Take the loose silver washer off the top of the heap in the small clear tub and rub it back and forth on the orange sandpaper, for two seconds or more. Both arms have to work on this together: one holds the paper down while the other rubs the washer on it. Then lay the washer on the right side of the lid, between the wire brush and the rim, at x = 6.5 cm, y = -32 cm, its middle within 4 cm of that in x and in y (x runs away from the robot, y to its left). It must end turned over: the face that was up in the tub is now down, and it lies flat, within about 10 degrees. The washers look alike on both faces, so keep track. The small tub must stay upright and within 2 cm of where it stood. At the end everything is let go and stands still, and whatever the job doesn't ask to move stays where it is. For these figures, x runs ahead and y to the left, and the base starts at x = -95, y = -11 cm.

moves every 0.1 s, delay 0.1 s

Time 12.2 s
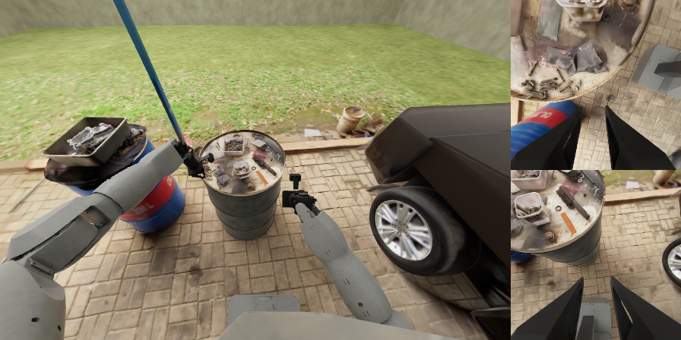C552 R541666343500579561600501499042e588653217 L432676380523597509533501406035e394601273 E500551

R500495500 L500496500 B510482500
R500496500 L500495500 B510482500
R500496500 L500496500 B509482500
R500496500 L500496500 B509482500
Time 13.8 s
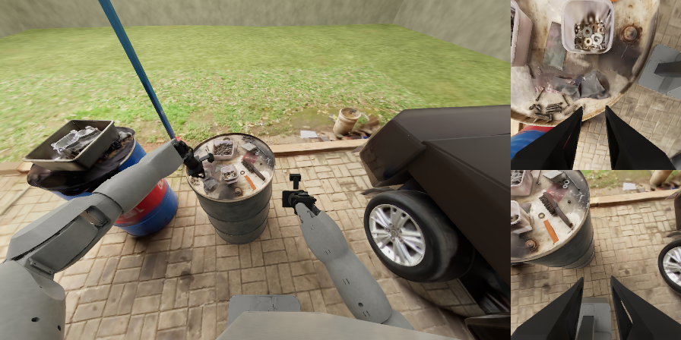C552 R540669340500579561600501499042e588655214 L431678377523597509534501406035e393603269 E500551

R500496500 L500496500 B510482500
R500496500 L500495500 B509482500
R500496500 L500496500 B509482500
R500496500 L500496500 B509482500
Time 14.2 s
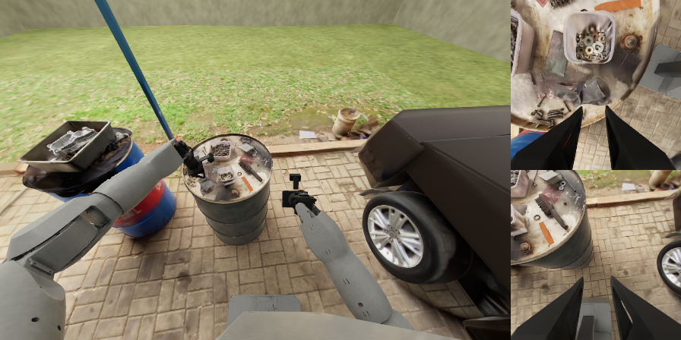C552 R540668345499579561600501501042e589654220 L430678380523597509536501407035e394603272 E500551

R500496500 L500495500 B509482500
R500496500 L500495500 B510482500
R500496500 L500496500 B510482500
R500495500 L500496500 B510482500
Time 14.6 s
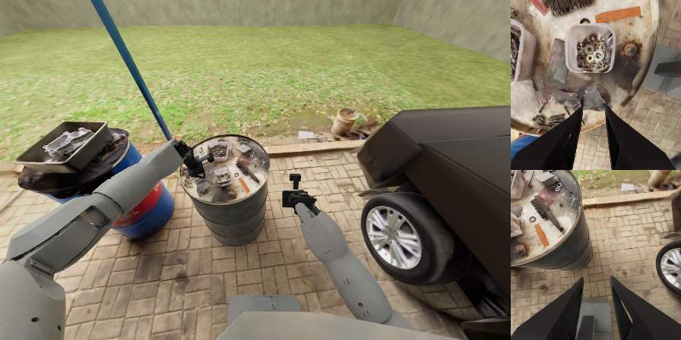C552 R541665344500579561600501499042e589651218 L432675381523597509534501406035e394600273 E500551

R500495500 L500496500 B510482500
R500496500 L500496500 B509483500
R500496500 L500496500 B509483500
R500496500 L500496500 B509483500
